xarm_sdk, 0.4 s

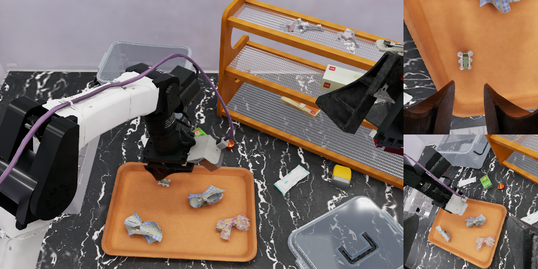R 262 -205 362, 88 43 -21, 28 -82 -49, 92. L 363 83 56, -6 -16 -99, -98 21 2, 29. Camera -115 -3 734, 65 0 -76, 1 -100 0
right.set_servo_cartesian([261.6, -205.1, 361.7, -113.5, -57.4, -44.0])
right.set_gripper_position(850)
left.set_servo_cartesian([362.9, 83.2, 56.1, 178.5, -9.6, -102.0])
left.set_gripper_position(267)

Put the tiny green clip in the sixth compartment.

right.set_servo_cartesian([261.5, -205.0, 361.8, -113.5, -57.4, -44.0])
left.set_servo_cartesian([366.7, 81.8, 30.4, 179.2, -10.1, -100.5])
left.set_gripper_position(277)
